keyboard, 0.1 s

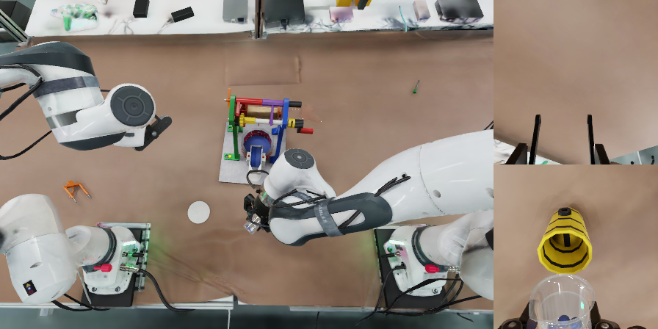R 4 834 82, -29 90 -31, 71 -2 -70, 44. L -377 621 387, -48 76 43, -66 1 -75, 57. Camera 930, -3 94 33, 100 3 0

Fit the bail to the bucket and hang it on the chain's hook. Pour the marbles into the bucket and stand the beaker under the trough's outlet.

R> w1 k1 j1 x40 L> x41
